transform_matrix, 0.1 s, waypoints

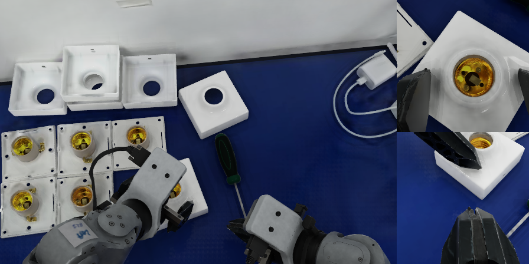R 234 -37 69, 45 69 -56, 84 -55 0, 0. L 301 48 41, 50 -43 -75, -67 -74 -2, 63. Camera 107 28 727, 38 -4 -92, -12 -99 0
right matrix: 0.311 0.837 0.451 0.234 0.471 -0.548 0.691 -0.037 0.825 -0.003 -0.565 0.069; gripper: 0.000
left matrix: 0.553 -0.670 0.495 0.301 -0.514 -0.742 -0.431 0.048 0.656 -0.016 -0.754 0.041; gripper: 0.063

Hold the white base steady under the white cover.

right matrix: 0.313 0.837 0.450 0.234 0.472 -0.548 0.691 -0.037 0.824 -0.004 -0.566 0.069
left matrix: 0.543 -0.669 0.508 0.292 -0.507 -0.743 -0.437 0.059 0.670 -0.020 -0.742 0.071; gripper: 0.076
